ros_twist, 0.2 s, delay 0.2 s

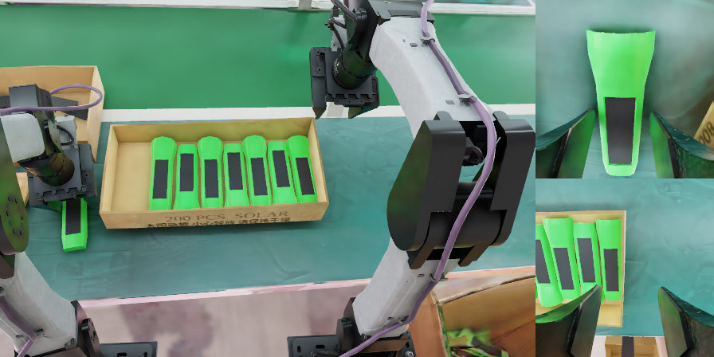R 386 -196 187, 45 2 -89, 3 -100 0, 57. L 298 282 19, 32 5 -95, 18 -98 0, 55. Camera -124 3 718, 56 -11 -82, -6 -99 9

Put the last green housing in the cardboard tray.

right_twist: {linear: {x: 0.000, y: 0.000, z: 0.000}, angular: {x: 0.00, y: 0.00, z: 0.00}}
right_gripper: {position: 0.058}
left_twist: {linear: {x: -0.007, y: -0.002, z: 0.011}, angular: {x: 0.00, y: 0.03, z: 0.01}}
left_gripper: {position: 0.028}
